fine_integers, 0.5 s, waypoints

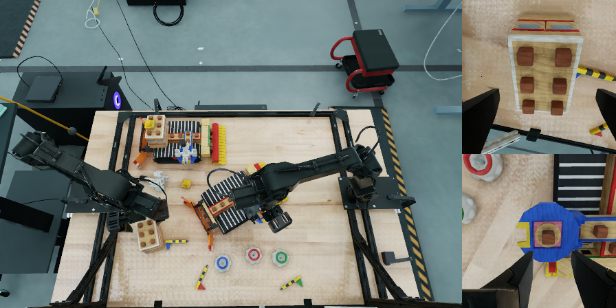R -83 -91 172, 0 0 -100, 87 49 0, 30. L -130 291 121, -28 -1 -96, 27 -96 -6, 79. Camera -304 19 1016, 43 -1 -90, -1 -100 0
-8309,-9055,17199,15793,27134,64,2999,-12993,29058,12058,-30555,-4297,4404,7858

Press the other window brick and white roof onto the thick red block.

-8310,-9056,17209,15791,27150,86,3062,-13781,29184,10898,-30796,-4333,1605,7978
